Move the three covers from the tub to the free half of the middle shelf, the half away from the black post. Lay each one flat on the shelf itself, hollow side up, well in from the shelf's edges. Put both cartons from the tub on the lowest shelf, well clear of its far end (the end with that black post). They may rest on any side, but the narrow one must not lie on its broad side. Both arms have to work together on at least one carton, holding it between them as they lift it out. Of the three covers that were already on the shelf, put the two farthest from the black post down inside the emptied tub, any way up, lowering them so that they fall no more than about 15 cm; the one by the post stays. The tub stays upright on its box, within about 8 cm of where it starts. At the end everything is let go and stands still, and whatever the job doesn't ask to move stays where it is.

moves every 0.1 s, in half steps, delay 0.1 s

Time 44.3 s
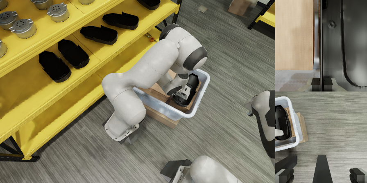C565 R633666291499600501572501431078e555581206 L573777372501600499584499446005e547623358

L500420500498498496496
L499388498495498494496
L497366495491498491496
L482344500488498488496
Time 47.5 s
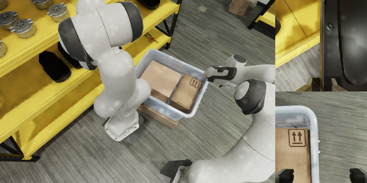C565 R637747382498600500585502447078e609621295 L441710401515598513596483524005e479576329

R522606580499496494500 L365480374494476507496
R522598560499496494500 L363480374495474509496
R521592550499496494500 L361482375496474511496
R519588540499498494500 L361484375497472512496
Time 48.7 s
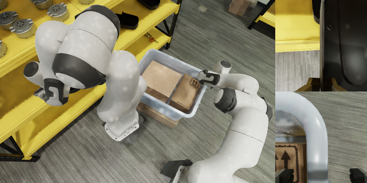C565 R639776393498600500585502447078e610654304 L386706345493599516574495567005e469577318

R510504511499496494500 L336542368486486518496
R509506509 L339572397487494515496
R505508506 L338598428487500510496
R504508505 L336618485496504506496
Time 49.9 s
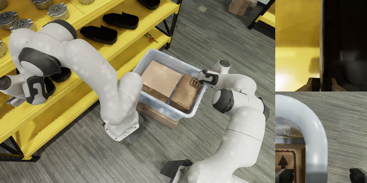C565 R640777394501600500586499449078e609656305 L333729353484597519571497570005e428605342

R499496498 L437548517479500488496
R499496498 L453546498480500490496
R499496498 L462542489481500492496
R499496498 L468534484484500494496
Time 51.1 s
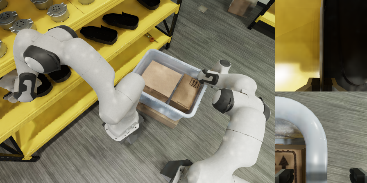C565 R640777394501600500586499449078e609656305 L325735356492599509571500570005e423615349

R498500496 L496504495
L500502496
L503500496
hold
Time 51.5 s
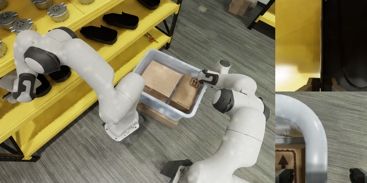C565 R640777394500600499586499449078e609656305 L324736355492599508571500570005e423616349

hold
hold
L503500501
L503500501
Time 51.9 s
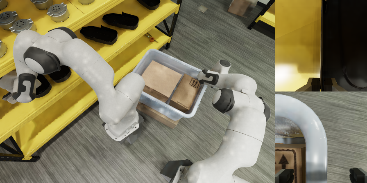C565 R640777394500600499586499449078e609655305 L324736355492599508571500570005e423616349

L503500501
L504500503
L504498503
L504498503
L504498503
R497502504503500501460 L504498503501500502540
R495502504503500501460 L504498503501500502540
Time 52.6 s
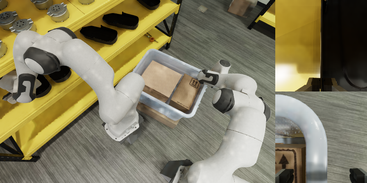C565 R640777394501600500586499449062e609655305 L324736355492599508571500570012e423616348

R495502503501500502460 L503498501501500502540
R496502502500500500460 L501496497501500502522
R504502498499500498469 L497492495504500505507
R504502498499500498469 L497488493509500509500
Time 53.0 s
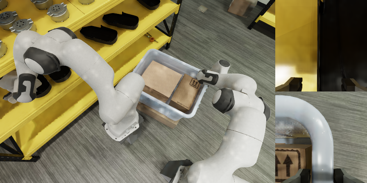C565 R639777395500600500586500449031e609655305 L324736355492599509571500570054e422616348

R504502498499500498469 L499480498517500518500
R504502498 L505472502523502525500
R504502498 L513460500533502533500
R504502498 L520450495539502537500
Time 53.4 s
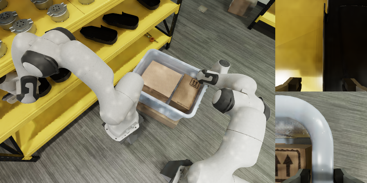C565 R639777395500600500586500449031e609655305 L322734356480596518570501571054e422613342

R513502498 L552444464530508526500
R521502497 L581440433517512512500
R534502497 L616448403501506497500
R545502497 L638456390490500487500
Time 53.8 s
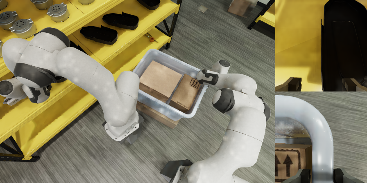C565 R639777395500600500586500449031e610655305 L328727349471591530573501569054e425604332

R559502494 L664454403483498484500
R571502495 L677450416480500481500
R580502496 L687448442483500479500
R581502499 L693448464485500478500
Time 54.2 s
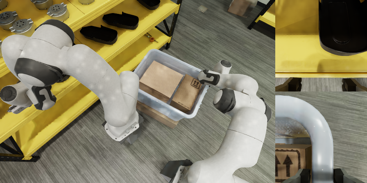C565 R643777393500600500585500447031e611656304 L349721335478595521573501569054e438592328

R580502504 L687468518489510476500
R577502508 L678488562493518475500
R571502511 L665510597494524474500
R567502510 L652524612492526473500
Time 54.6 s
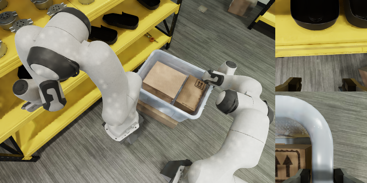C565 R651777392500600499585500447031e614658303 L378719343494598516579495561054e452583329

R554502512 L644532613490526474500
R541502512 L637534612488524475500
R526502512 L633528612490522478500
R515502513 L631520613491522480500
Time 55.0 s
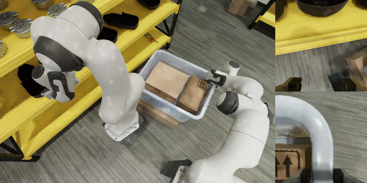C565 R654777392500600499585500447031e615659302 L396724359506599511585489551054e457582333

R509502514 L630512616490524485500
R502502514 L630506616492524488500
R502502514 L633502612492524493500
R502502514 L637502608493524494500
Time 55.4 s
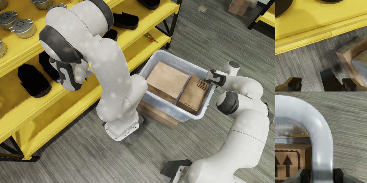C565 R654777392500600499585500447031e615659302 L415726378514599505591485539054e462582339

R502502514 L636498606493524499500
R502502514 L635496607496526502500
R502502514 L626494613499526507500
R502502514 L619490621502526510500
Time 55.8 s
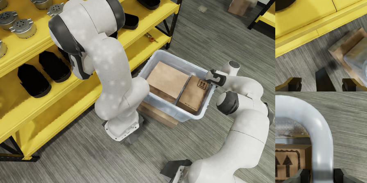C565 R654777392500600499585500448031e615660302 L437727396514599500596486526054e468582344

R503502512 L613492626505524511500
R502502508 L611494631507524510500
R502502504 L612500633509522509500
L614508634509522509500
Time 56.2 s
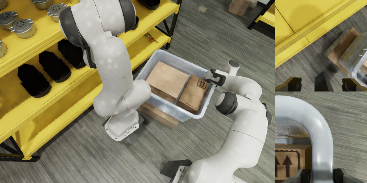C565 R654777393500600500586499449031e615661302 L456723414509600502599491511054e475582348

L617514631508520507500
L621516629507520506500
L635518602503520505500
L648518578497522504500
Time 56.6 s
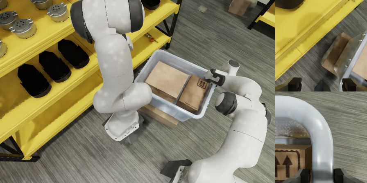C565 R654777394501600500586499449031e614661302 L476721431505600507600495498054e482584353

L660514548493522503500
L665508530489522505500
L662502519489522505500
L658496516490522507500
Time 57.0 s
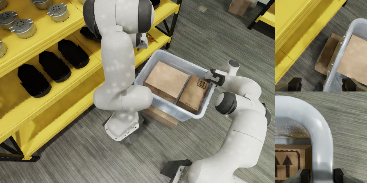C565 R654777394501600500586499449031e614661302 L502721436504600504599497485054e489586356

L639496514492518506500
L624498514494516505500
L597502514495512504500
L578506514495508504500
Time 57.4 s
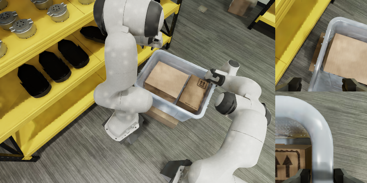C565 R654777394501600500586499449031e614661302 L524717435502600502596498474054e495586356

L546512514495504504500
L522516514495500504500
L506518513495498504500
L498518514495496503500
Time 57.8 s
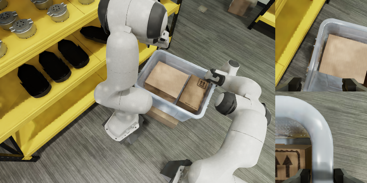C565 R654777394501600500586499449031e614661302 L529717436501600502596499471054e498586356

L497518512
L498516514
L497516512
L498512510
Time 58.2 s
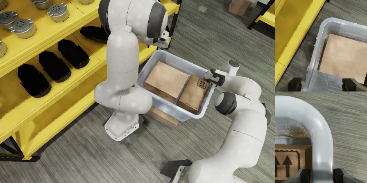C565 R654777394501600500586499449031e614661302 L529718437501600500596499472054e498587357

L501506506
L503500501
L504496498
L503494496
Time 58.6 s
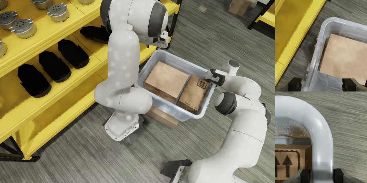C565 R654777394501600500586499449031e614661302 L529720438500600499596500473054e499589359

L500494496
L498496496
L498496496
L498496496
L498496496
L498496496
L498496496
R501502497500500500525 L498496496
R501502497500500500525 L500496496
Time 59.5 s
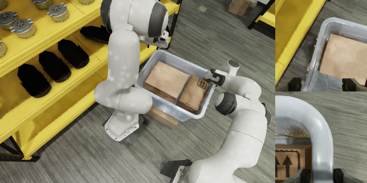C565 R654777394501600500586499449031e614662302 L529719438500600499596500473054e499588359

R501502497500500500525 L500496496
R493500499500502504506 L500496496
R486496502499502507500 L499498494
R486492504 L499498494
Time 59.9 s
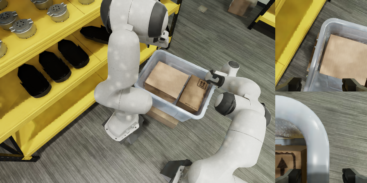C565 R656778393503600500586498449056e614662302 L529719438500600500596500473054e499588359

R488492503 L499500494
R492492502 L500500496
R497492499
R502492499
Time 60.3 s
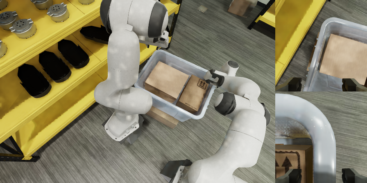C565 R654778393501600500586499449056e614662302 L529719437500600499596500473054e499588358

R504492500
R504484500
R501478502
R498460501
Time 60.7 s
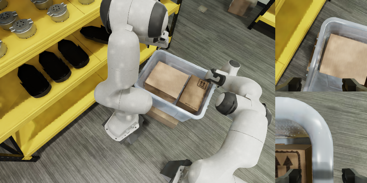C565 R655776393500600500585500448056e615660302 L529719437500600499596500473054e499588358

R496444497
R495424494
R492410488
R475432474496500500500 L530514497502504499500
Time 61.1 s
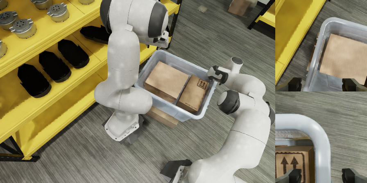C565 R656767396500600501585500448056e615654302 L529719437500600499596500473054e499588358

R456462459495500498500 L558526492499506498500
R432490441492502497500 L598544487498510496500
R419508432490502494500 L627562484498510496500
R406512423491502491500 L652580485499510494500
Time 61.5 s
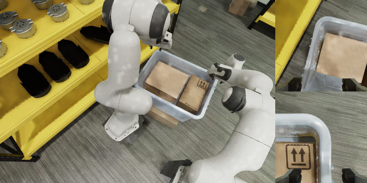C565 R649762391499600498585500448056e613644302 L539720433501600499595498468054e503590359

R403506417491502486500 L667592492499510494500
R404500410494502483500 L675598495498510492500
R407494407494502483500 L676602499498508492500
R409490406497502484500 L675602501500508491500
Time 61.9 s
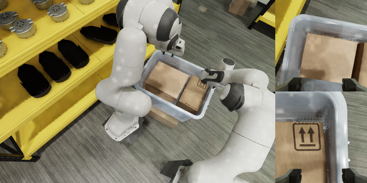C565 R634764382501600495584497446056e607635303 L564730427505600498592495461054e513597364

R411488405497500484500 L675600501501508488500
R413488404499500483500 L675600501503508488500
R412488407499500485500 L677600500503508488500
R412488407499500485500 L677600500505508487500
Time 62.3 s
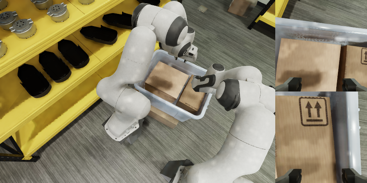C565 R619765371505600493583492444056e598626303 L588741423510599498589490455054e525609369

R411486409500498487500 L680602501505508487500
R413486410499498489500 L680602501506508484500
R412484413499498489500 L682602500507508481500
R418492419500496491500 L676600499508506479500
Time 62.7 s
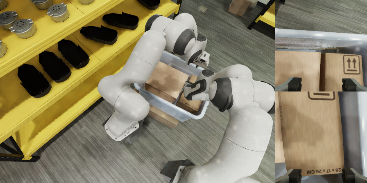C565 R604765360507599491582489444056e589620302 L614751419517599500585485449054e537624370

R419500428502494490500 L671598497509506478500
R443530445503494492500 L628610504508502483500
R468558460503496492500 L587624512506498488500
R493570475504496494500 L542620522504496494500
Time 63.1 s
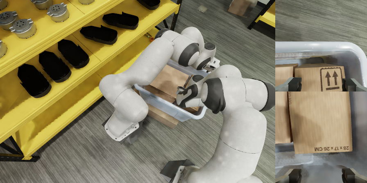C565 R593767352509599490582487445056e582619302 L634763415525597501581480444054e545641369

R509578487506498493500 L514612529503494496500
R515562495506498493500 L504580531504494498500
R513542505506496493500 L502550528504496498500
R508524512504496494500 L505528524
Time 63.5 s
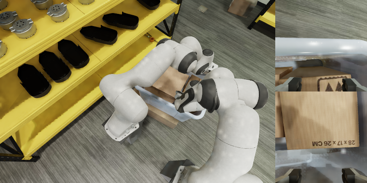C565 R593775348509599490582487444056e581623305 L636775416526597501582479446054e547652369

R504514514504496494500 L504518522
R503510512504496494500 L502516519
R504510509504496494500 L501518517
R503512505504496494500 L498520514
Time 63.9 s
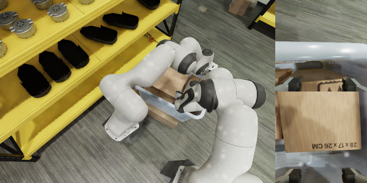C565 R593775349510599491582487445056e580625305 L636774417526596502582479446054e548654369

R502510504 L498518510
R503508501 L499512507
R503504501 L500504504
hold
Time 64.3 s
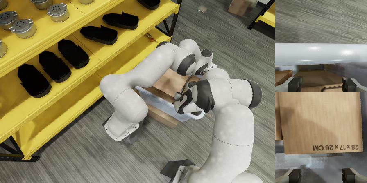C565 R593777350512599492583485446056e579626306 L636777418526596503582480446054e547657369

L500494500
L499494498
L498496496
L498496496
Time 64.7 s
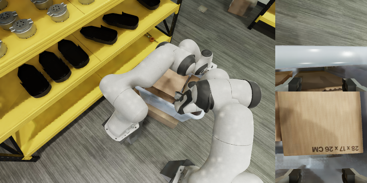C565 R594777350513599493583485446056e579627306 L636777419526596504582480446054e547658369

L498496496
L498496496
L498496496
L498496496
R501510497 L498510496
R503524496499498503500 L498524496500496500500
R505544496499496503500 L498544496
R506562495501494502500 L498562496500494500500
R506574499 L502572499
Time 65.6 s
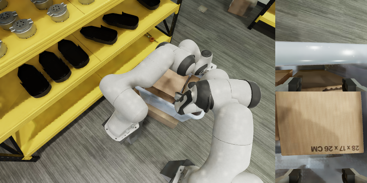C565 R594780349513599492583485446056e579629307 L635780418525597502583480448054e547660369

R504578503 L506578504
R503570505 L512570506
R503562507 L514562507
R502542510 L516542506
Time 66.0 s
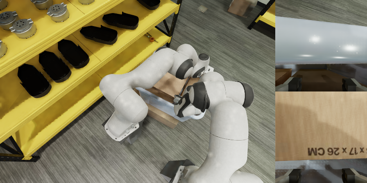C565 R594789348512599493584486447056e579636309 L634789418525597502584480449054e547667368

R502526510 L515528504
R502514510 L510518498500502500500
R504508509 L506512493496502502500
R504506509 L503510488495504503500
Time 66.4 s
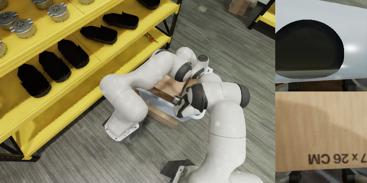C565 R595791349513599493584486448056e580640310 L635791418525597502584480450054e547671368

R506508508 L501510484491504504500
R505508506 L498510481489504505500
R503508505 L496510478487506506500
R503506505 L493510477486506504500
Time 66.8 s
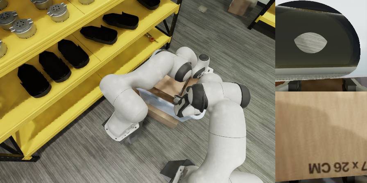C565 R595791350513599494584486447056e580640310 L634791417521598498584481450054e547671368

R502506510 L494508474485506505500
R503506512 L494508469485506505500
R506506513 L495508467485506505500
R506504513 L499508470488506503500
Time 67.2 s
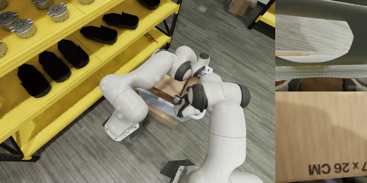C565 R595792350512599493584486447056e580640310 L632792416518598494585481450054e546671368

R506504513 L502508471489506501500
R507504514 L502508471491504500500
R507504514 L502508472493504499500
R507504514 L502510472493504499500
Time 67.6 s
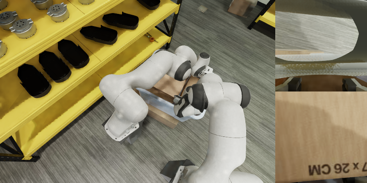C565 R595792350512599493584486447056e580640310 L632791416517598492584481449054e546671369

R507504514 L501510473493502499500
R507504514 L501510475493502499500
R507504514 L501510475493502499500
R507504514 L501510475493502499500
R507504514 L501510475493502499500
